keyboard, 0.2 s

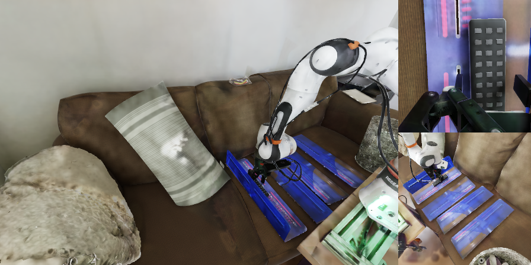R 357 818 674, 0 98 -22, -92 -8 -38, 66. Camera 883, 3 59 81, 100 -5 0

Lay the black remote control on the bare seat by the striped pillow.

> d1 f4 s1
